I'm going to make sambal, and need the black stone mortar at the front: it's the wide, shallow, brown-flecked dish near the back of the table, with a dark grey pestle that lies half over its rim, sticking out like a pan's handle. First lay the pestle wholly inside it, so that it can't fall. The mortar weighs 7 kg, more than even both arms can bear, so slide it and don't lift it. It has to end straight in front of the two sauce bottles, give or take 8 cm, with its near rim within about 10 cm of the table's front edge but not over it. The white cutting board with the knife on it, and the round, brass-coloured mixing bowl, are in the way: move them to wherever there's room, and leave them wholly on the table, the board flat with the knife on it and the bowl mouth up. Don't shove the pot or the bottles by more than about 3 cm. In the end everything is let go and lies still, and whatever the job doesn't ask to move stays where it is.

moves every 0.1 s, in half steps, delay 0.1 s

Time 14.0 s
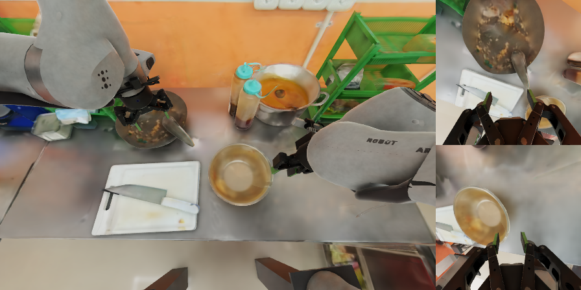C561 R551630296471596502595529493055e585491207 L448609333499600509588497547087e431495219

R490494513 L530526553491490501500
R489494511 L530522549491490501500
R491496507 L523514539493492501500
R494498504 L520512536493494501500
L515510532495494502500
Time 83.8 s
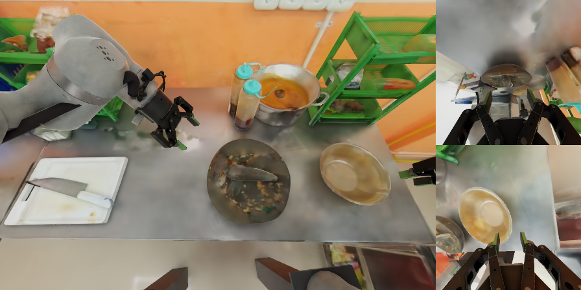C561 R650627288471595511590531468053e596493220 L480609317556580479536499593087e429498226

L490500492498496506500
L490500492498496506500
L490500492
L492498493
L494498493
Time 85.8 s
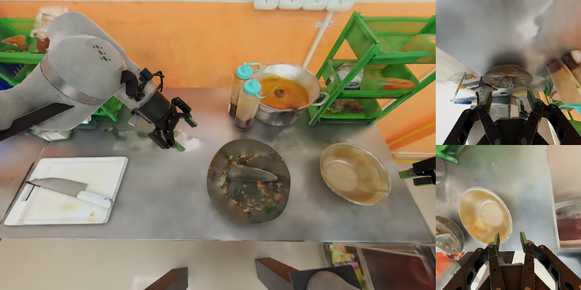C561 R650627288471595511590531468053e596493220 L479609315554582479534501594087e429497224

hold
hold
hold
hold
hold
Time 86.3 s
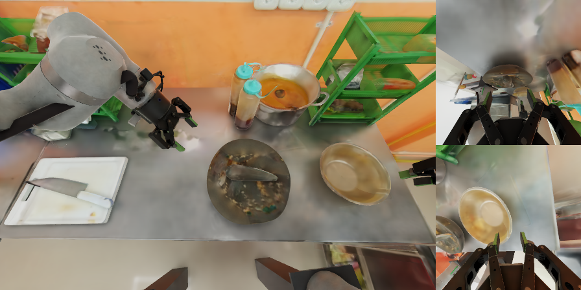C561 R650627288471595511590531468053e596493220 L479608315554582479535501594087e429497224

done
